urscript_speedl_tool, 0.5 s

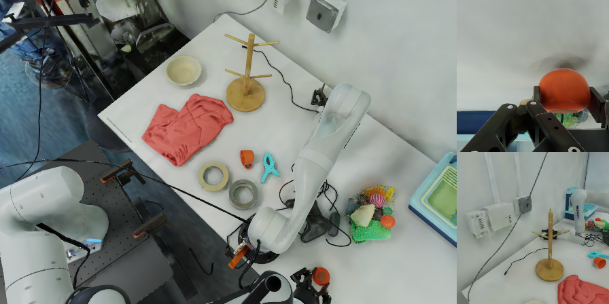R 295 1054 -13, 60 62 50, -63 -1 77, 52. Camera 1093, 0 93 37, 100 0 0

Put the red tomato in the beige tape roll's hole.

speedl(in_tool([0.078, 0.105, -0.180, 0.21, -0.17, 0.19]), a=5)
rq_move(219)
